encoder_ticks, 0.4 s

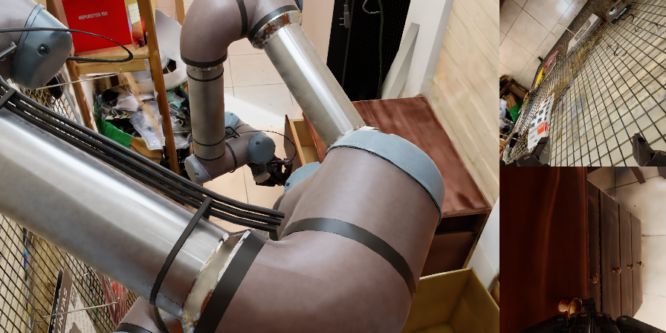R joints -105 -154 -115 -19 60 33, 331 -585 -100, -38 -43 -82, 55 60 -58, 0. L joints -75 -55 -111 -76 83 14, 381 147 605, 48 0 -88, 0 100 0, 88. Camera -328 329 1075, 47 -54 -70, -75 -66 0
852,297,742,1830,2725,2423,0,1193,1418,783,1181,2995,2205,88

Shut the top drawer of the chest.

782,287,728,1892,2705,2345,0,1193,1418,783,1181,2995,2205,88
